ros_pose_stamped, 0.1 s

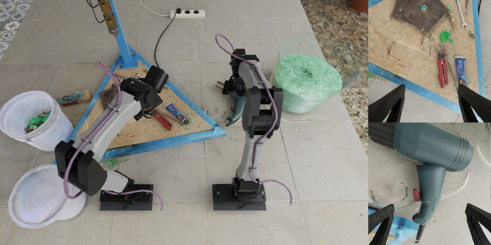R 424 -264 98, 9 -22 -97, -28 -94 18, 90. L 294 150 221, 43 23 -87, 63 -77 10, 66. Camera -138 -8 904, 46 0 -89, 0 -100 0
right_pose: {position: {x: 0.4243, y: -0.2643, z: 0.0984}, orientation: {x: 0.984, y: -0.137, z: 0.058, w: 0.102}}
right_gripper: {position: 0.0896}
left_pose: {position: {x: 0.2942, y: 0.1500, z: 0.2207}, orientation: {x: -0.908, y: -0.336, z: -0.248, w: 0.037}}
left_gripper: {position: 0.0662}

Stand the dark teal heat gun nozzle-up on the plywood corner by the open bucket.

right_pose: {position: {x: 0.4358, y: -0.2662, z: 0.0863}, orientation: {x: 0.977, y: -0.157, z: 0.050, w: 0.133}}
left_pose: {position: {x: 0.2591, y: 0.1996, z: 0.2787}, orientation: {x: -0.918, y: -0.279, z: -0.283, w: 0.019}}
left_gripper: {position: 0.0657}
